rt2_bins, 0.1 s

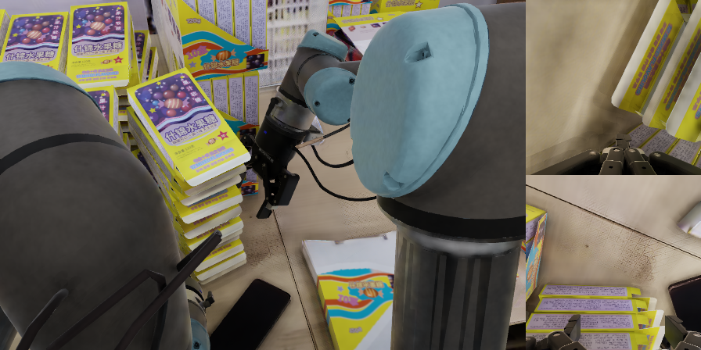R 542 -81 108, -19 46 -87, -92 -39 0, 87. L 474 54 25, 83 0 -55, 51 40 76, 0. Camera -80 13 752, 72 -14 -68, -19 -98 0

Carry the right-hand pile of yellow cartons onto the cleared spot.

0 128 128 128 128 128 128 0 128 128 128 128 128 128 255
